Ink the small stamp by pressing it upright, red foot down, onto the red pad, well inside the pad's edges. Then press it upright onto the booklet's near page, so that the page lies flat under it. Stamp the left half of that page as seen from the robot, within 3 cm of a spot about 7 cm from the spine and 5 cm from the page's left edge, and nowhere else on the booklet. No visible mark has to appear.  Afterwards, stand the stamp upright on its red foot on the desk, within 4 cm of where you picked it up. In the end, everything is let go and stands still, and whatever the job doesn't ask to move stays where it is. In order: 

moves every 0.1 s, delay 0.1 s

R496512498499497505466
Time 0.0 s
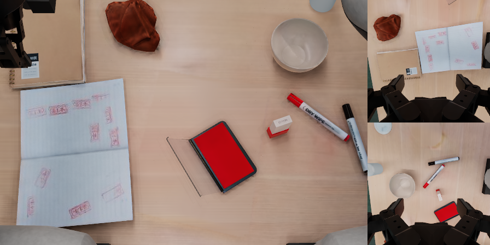C571 R569658335502600500501500400085e569573217 L444658336501600500499500400085e443574217

R492523496498493511466
R488537493497491515469
R485549492496491516484
R483552492496492514500
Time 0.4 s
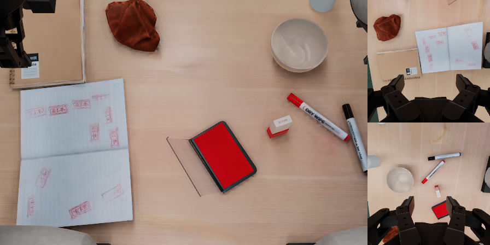C571 R568662334493600499506499400052e570573218 L444658336501600500499500400085e443574217

R481554492496491513500
R481554493496491513500
R482551494496492513500
R483552493496492513500
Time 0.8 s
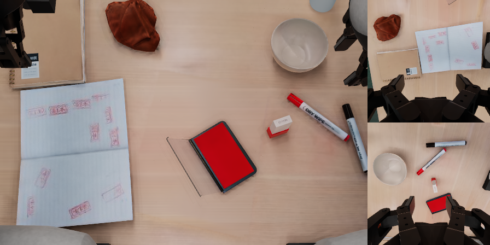C571 R564676331480598495515498401051e574571222 L444658336501600500499500400085e443574217

R483553493496492513500
R484551493496492512500
R485553493496492512500
R485554493495492512500
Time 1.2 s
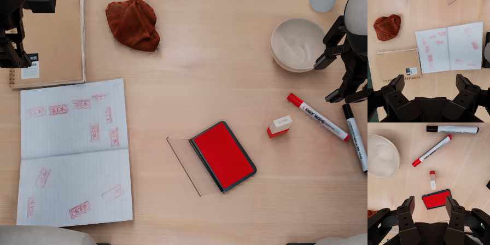C571 R559687330469595492522499402051e577568230 L444658336501600500499500400085e443574217

R487552493495492511500
R490551494495492510500
R492547495496493508500
R495541497497494507500
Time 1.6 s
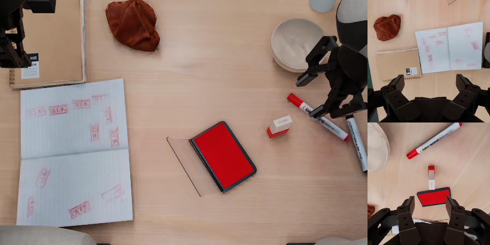C571 R554700327456589486530500405051e578566247 L444658336501600500499500400085e443574217

R496535500497495505500
R498529502497495504500
R499524504498496502500
R499521503498497502500
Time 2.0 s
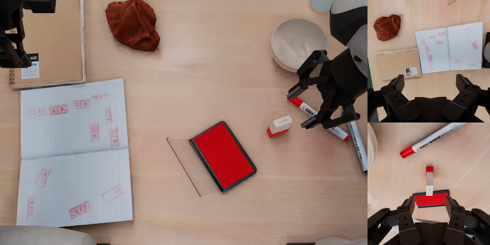C571 R553709325451585482535500406051e576566259 L444658336501600500499500400085e443574217

R499519503498497502500
R499518502498497503500
R499518501498497503500
R498518500497497503500
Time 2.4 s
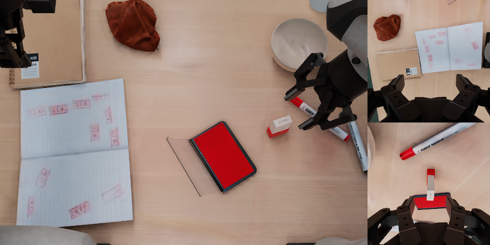C571 R552712326449584481537501407051e574566265 L444658336501600500499500400085e443574217

R498516500497497503500
R498512500497498502500
R499510501497498502500
R498507501498499501500
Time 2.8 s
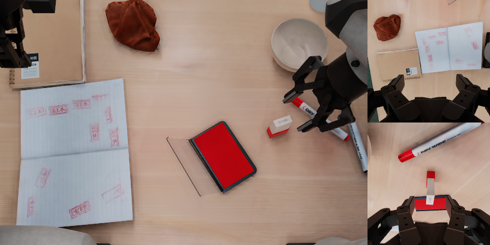C571 R552715325448583480538501408051e573567269 L444658336501600500499500400085e443574217

R498506500
R498506500
R499506500
R500505500
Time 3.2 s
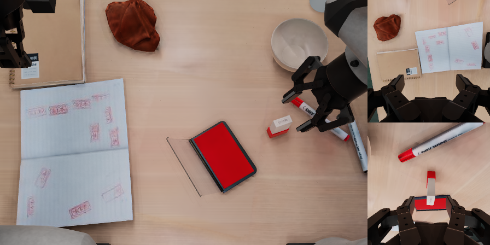C571 R552715326447582479538501408051e572567271 L444658336501600500499500400085e443574217

R500504500
hold
hold
R500498500
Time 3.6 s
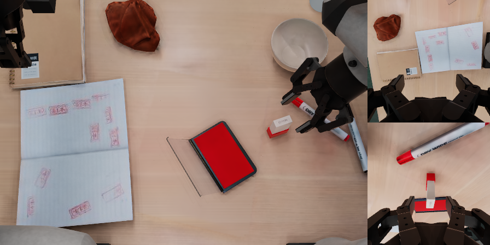C571 R552717326448582477539500408051e571568274 L444658336501600500499500400085e443574217

R500497500
R500497500
R500497500
R499497499
R499497499
R499497499
R499497500
R499498500
R500498500
R500498500
R500498500
R500498500
R500498500
R500498499
R500498499
R500498499
R500499498
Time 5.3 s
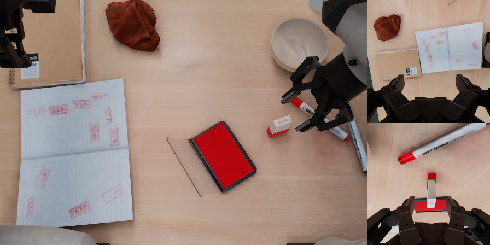C571 R552717326448582478539500408051e571568273 L444658336501600500499500400085e443574217

R500500498
R501500497
R501501497
R498505496
R494509495499502500500
R491513495
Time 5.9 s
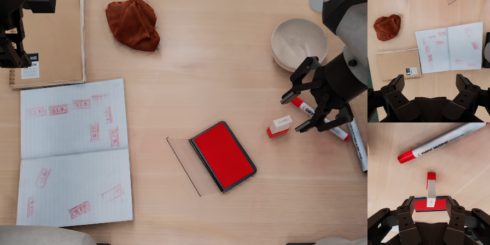C571 R552717326447582478539500408051e571568273 L444658336501600500499500400085e443574217

R489517496500503500500
R492517497
R495519498
R497521499500500496500
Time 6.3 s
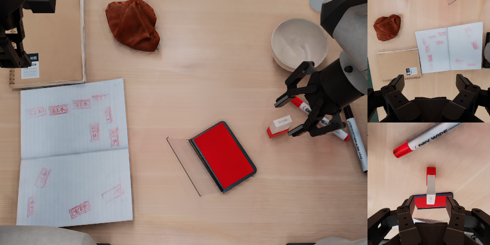C571 R548717324443580480535501406051e571568273 L444658336501600500499500400085e443574217

R497523500500500496500
R498523500500500496500
R498524499499500495500
R498524499499500495500
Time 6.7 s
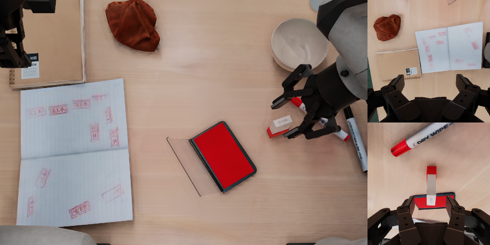C571 R547719324443580482533502406051e570568274 L444658336501600500499500400085e443574217

R497523499499500495500
R498521499499499496500
R500519500500499496500
R502517500500498496500
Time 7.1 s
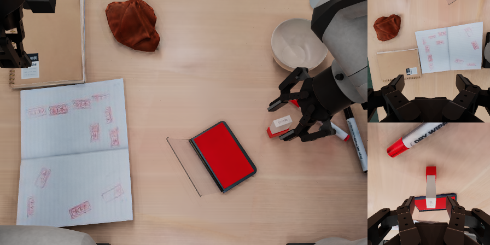C571 R545721323443580482531501405051e569568276 L444658336501600500499500400085e443574217

R503516501500498496500
R502516501500498496500
R502516501500498496500
R502515500499498496500
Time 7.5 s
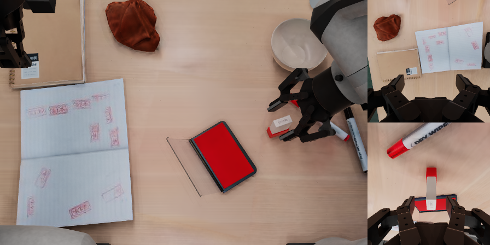C571 R546721323443580483531502405051e568569277 L444658336501600500499500400085e443574217

R501512500499498497500
R501507502
R500503505
R500499505
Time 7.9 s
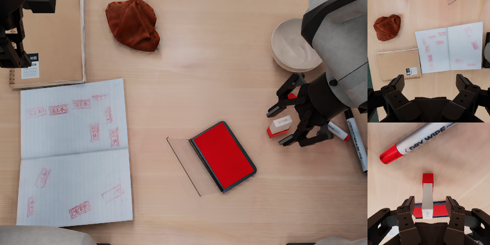C571 R546725322446582481533500406051e566570280 L444658336501600500499500400085e443574217

R500497504
R500497502
R500497500
R500497499
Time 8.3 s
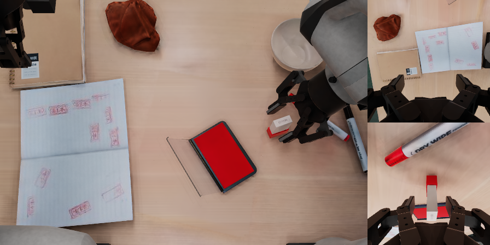C571 R546725324446582481533500406051e565570281 L444658336501600500499500400085e443574217

R500497499
R500497499
R500497499
R500497499
R500498499
R500498499
R500498499
R500498499
R500498498
R499498499
R499498499
R499498499
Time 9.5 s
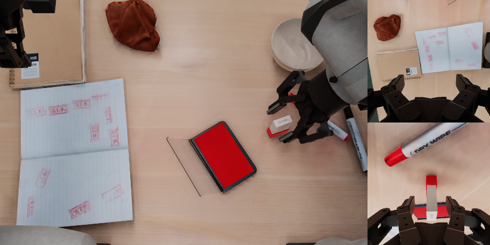C571 R546725324446582481533500406051e566570281 L444658336501600500499500400085e443574217

R499498499
R500498499500500500460
R500498499500500500460
R500498499500500500460
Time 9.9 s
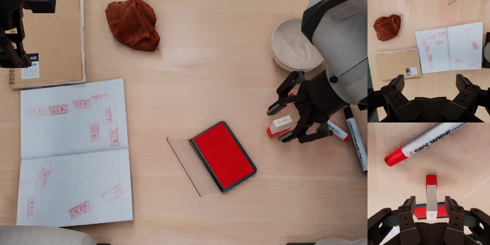C571 R546725324446582481533500406041e566570281 L444658336501600500499500400085e443574217

R500499499500500500467
R500499498500500500482
R500500498499500500486
R500500498499500500486
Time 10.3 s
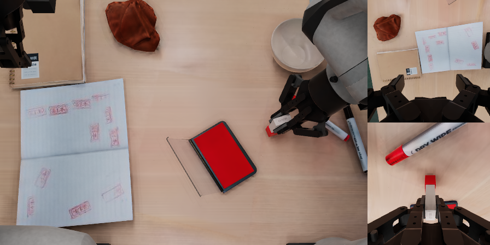C571 R546725324446582482533500406014e566570281 L444658336501600500499500400085e443574217

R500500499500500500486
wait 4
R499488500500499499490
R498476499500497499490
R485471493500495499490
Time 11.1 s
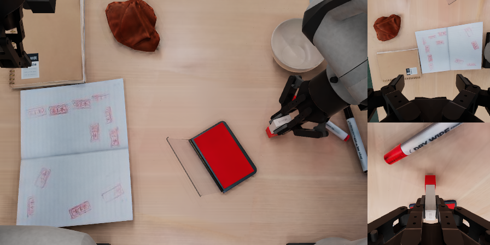C571 R546724323446582480534500406014e566570279 L444658336501600500499500400085e443574217

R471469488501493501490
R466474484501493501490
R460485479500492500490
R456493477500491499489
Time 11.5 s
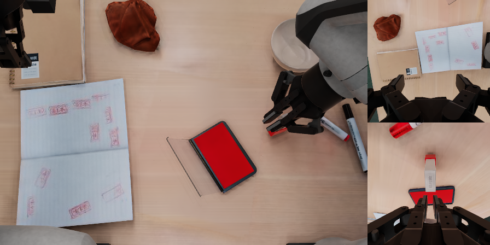C571 R540716321447582478539501408007e569567270 L444658336501600500499500400085e443574217

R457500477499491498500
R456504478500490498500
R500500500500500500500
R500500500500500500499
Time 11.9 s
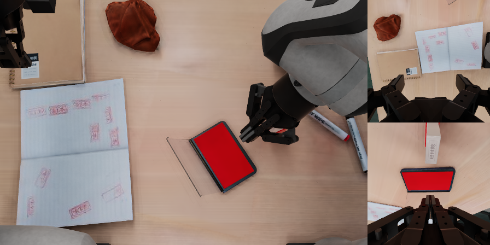C571 R529714315449581472548500412001e569566265 L444658336501600500499500400085e443574217

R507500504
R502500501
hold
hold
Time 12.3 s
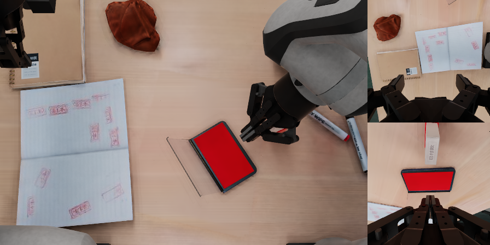C571 R529714315448581473547500411001e569566265 L444658336501600500499500400085e443574217

R505500502500499500540
R511501506501500500540
R519501511501502500540
R525500515501503500535
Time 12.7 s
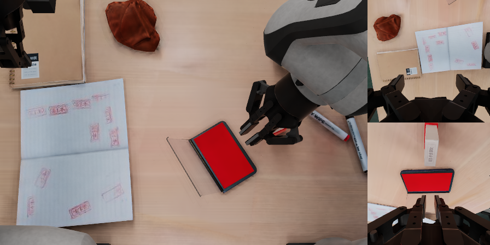C571 R531714315449581472547500412022e569566265 L444658336501600500499500400085e443574217

R529501519501503500523
R530502521500503500511
R527507521
R524512520500502500500
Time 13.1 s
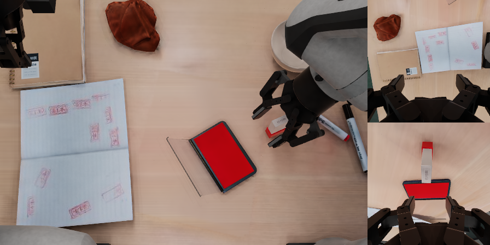C571 R539714318449582475544501410051e571566265 L444658336501600500499500400085e443574217

R517515516
R513521513
R510525511
R509527511
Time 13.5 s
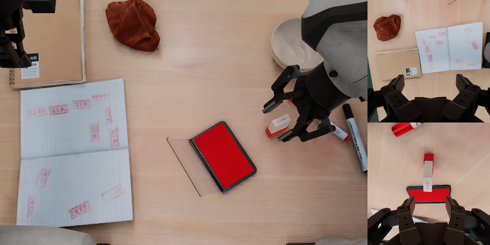C571 R543714321447582477543502410051e571566267 L444658336501600500499500400085e443574217

R508527512
R507525513
R506524513
R505524512
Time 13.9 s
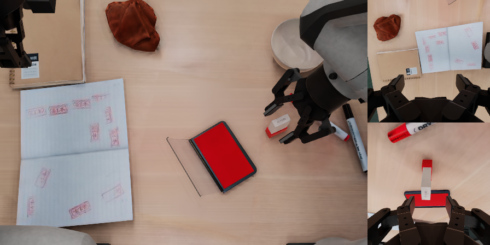C571 R544718321448582476544501410051e569567272 L444658336501600500499500400085e443574217

R504524512
R504523511
R504521511
R504518511
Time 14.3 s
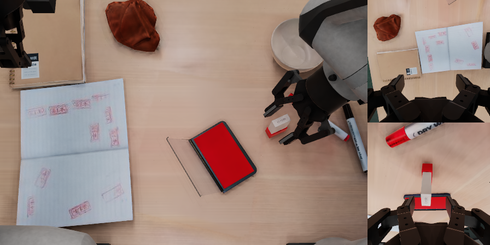C571 R544720321447581476543501410051e568568275 L444658336501600500499500400085e443574217

R503516511
R503515511
R502515511
R503515508
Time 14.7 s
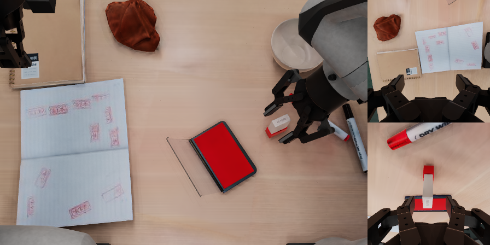C571 R544721322447582477543502410051e567569277 L444658336501600500499500400085e443574217

R504514503
R504512498
R503508496
R502504497
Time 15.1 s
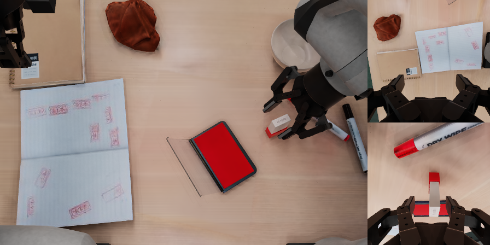C571 R545724324448582476543501410051e565570281 L444658336501600500499500400085e443574217

hold
R499496500
R499495500
R499495500
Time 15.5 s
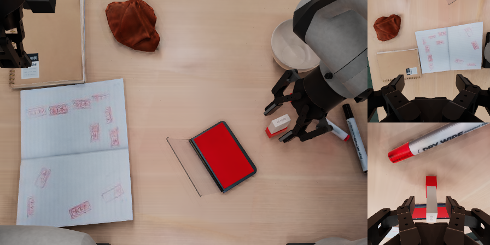C571 R545726324449582475543499410051e565571283 L444658336501600500499500400085e443574217

R499495500
R499495500
R499495500
R499495500
R499496499
R499497498
R500498497
R500499496
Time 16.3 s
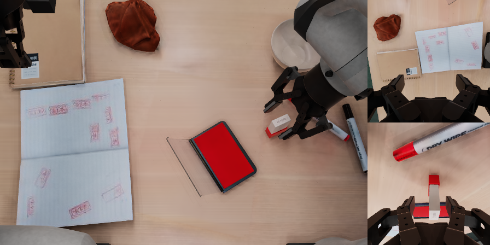C571 R545725325448582476543501410051e565571283 L444658336501600500499500400085e443574217

R500500495
R500500495
R500500497
hold
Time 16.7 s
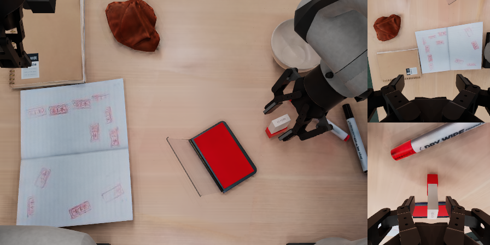C571 R545725324448582476543500410051e565571282 L444658336501600500499500400085e443574217

hold
hold
hold
R500500500500500500460
R500500500500500500460
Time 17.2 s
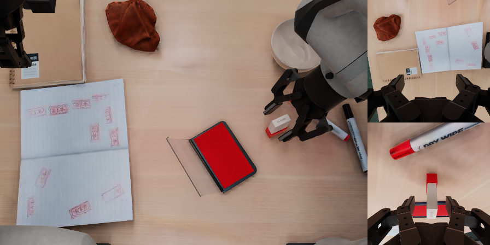C571 R545725324448582476543501410049e565571282 L444658336501600500499500400085e443574217

R500500500500500500460
R500500500500500500467
R500500500500500500482
R500500500500500500486
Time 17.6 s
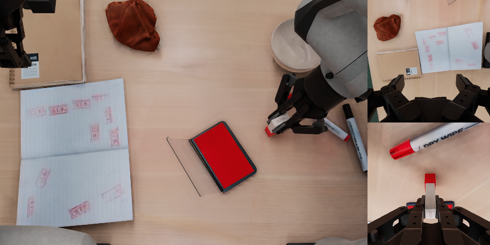C571 R545725324448582476543501410014e565570282 L444658336501600500499500400085e443574217

R500500500500500500486
R500500500500500500486
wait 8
R499488499
R498475499500499500490
R486470492500496500490
R473467486500495501490
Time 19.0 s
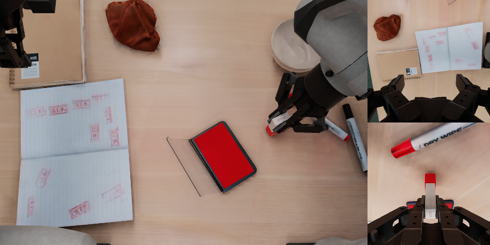C571 R545723324449583475543500410014e566570279 L444658336501600500499500400085e443574217

R467471481500495502490
R460481475500494501490
R457490472499493500490
R457497473499493500490
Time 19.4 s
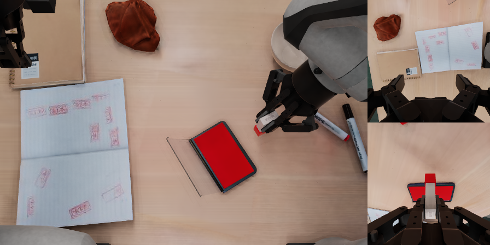C571 R536715320449582474547501412014e569567269 L444658336501600500499500400085e443574217

R456502475499493500490
R459505478500493500490
R468506484500495499490
R476512488500496499490
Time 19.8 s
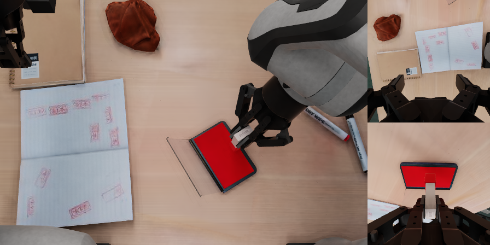C571 R524714313451582469554500416014e567566265 L444658336501600500499500400085e443574217

R482516492500497499490
R487518494
R491522496
R495525498
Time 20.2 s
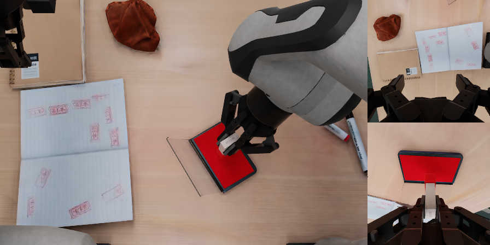C571 R519715310452582469555501416014e565566265 L444658336501600500499500400085e443574217

R497524499
R498523501
R496522502
R495520503
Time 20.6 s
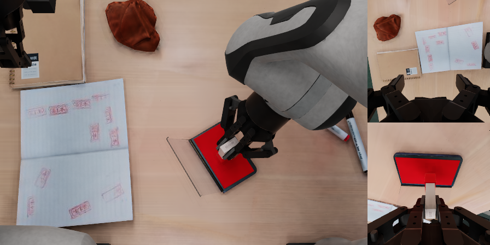C571 R520718309452582469555500416014e563567268 L444658336501600500499500400085e443574217

R494519504
R493519505
R493519505
R493519506
